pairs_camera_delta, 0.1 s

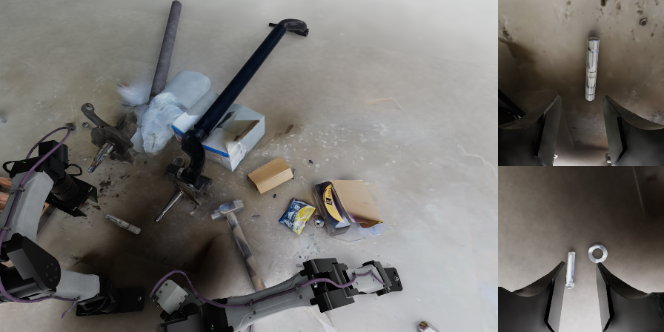R -176 409 769, -56 11 82, 56 -69 47, 34. L -509 128 860, -22 44 87, 39 -77 50, 46. Camera 945, -1 -53 -85

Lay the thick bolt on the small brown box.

R: position x=+10 y=+35 z=+11 rotation rx=+1.0 ry=+5.2 rz=+0.9 grip=-1 | L: position x=+0 y=+0 z=+0 rotation rx=+0.1 ry=+0.0 rz=+0.0 grip=+1
